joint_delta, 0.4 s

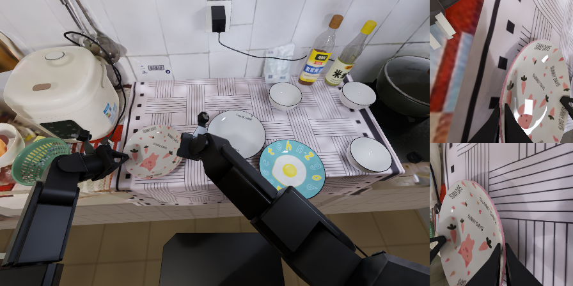R joints -15 -6 43 -81 -49 -35 45, 504 131 30, 36 59 -73, 5 -79 -61, 5. L joints -8 -24 8 93 63 7 -59, 473 312 31, 54 -43 -72, 23 -75 62, 5. Torso joints 20. Base. Camera 219 27 572, 49 0 -87, 0 -100 -1

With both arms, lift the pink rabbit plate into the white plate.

R469564515439459479550495 L503539473588447613483495 B500500500
